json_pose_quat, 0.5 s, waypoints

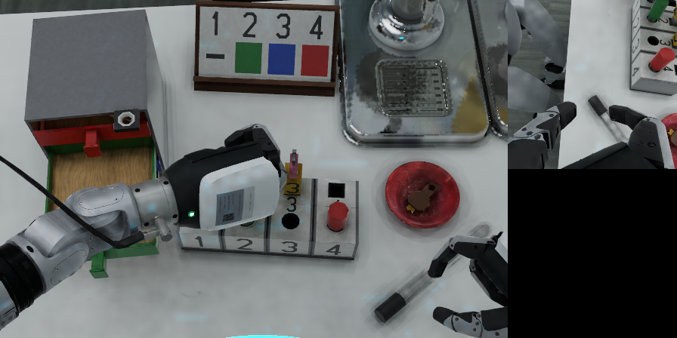R 218 -186 130, 2 69 -72, 99 6 9, 33, tips 11 108 170, 8 162 177, -1 112 105, -22 117 102, -41 128 102. L 387 31 137, 76 -3 -65, -5 -100 0, 37, tips 14 107 164, 20 166 177, 17 111 102, 38 117 97, 57 126 94. Camera -18 -4 843, 48 3 -88, 2 -100 -3
{"right": {"position": [0.218, -0.186, 0.130], "rotation": [0.242, -0.623, -0.687, -0.286], "gripper": 0.033, "thumb": [0.011, 0.108, 0.170], "index": [0.008, 0.162, 0.177], "middle": [-0.001, 0.112, 0.105], "ring": [-0.022, 0.117, 0.102], "little": [-0.041, 0.128, 0.102]}, "left": {"position": [0.387, 0.031, 0.137], "rotation": [0.009, 0.908, -0.022, 0.418], "gripper": 0.037, "thumb": [0.014, 0.107, 0.164], "index": [0.020, 0.166, 0.177], "middle": [0.017, 0.111, 0.102], "ring": [0.038, 0.117, 0.097], "little": [0.057, 0.126, 0.094]}}

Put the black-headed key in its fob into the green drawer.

{"right": {"gripper": 0.037, "thumb": [0.011, 0.109, 0.169]}, "left": {"position": [0.390, 0.031, 0.124], "rotation": [0.008, 0.910, -0.023, 0.415], "gripper": 0.034, "little": [0.057, 0.126, 0.093]}}
